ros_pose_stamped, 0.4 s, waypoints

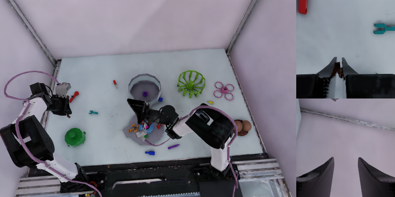R 305 71 191, 25 96 11, -32 -2 95, 36. L 351 405 61, 44 -23 -87, -32 -94 9, 5. Camera -91 5 923, 49 -2 -87, -7 -100 -1
right_pose: {position: {x: 0.3047, y: 0.0707, z: 0.1914}, orientation: {x: -0.017, y: 0.668, z: 0.715, w: 0.207}}
right_gripper: {position: 0.0358}
left_pose: {position: {x: 0.3509, y: 0.4048, z: 0.0613}, orientation: {x: 0.956, y: -0.144, z: 0.242, w: 0.084}}
left_gripper: {position: 0.0048}

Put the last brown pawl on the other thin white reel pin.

right_pose: {position: {x: 0.3042, y: 0.0779, z: 0.1931}, orientation: {x: -0.014, y: 0.668, z: 0.714, w: 0.209}}
right_gripper: {position: 0.0356}
left_pose: {position: {x: 0.3407, y: 0.3417, z: 0.0865}, orientation: {x: 0.950, y: -0.101, z: 0.189, w: 0.225}}
left_gripper: {position: 0.0000}
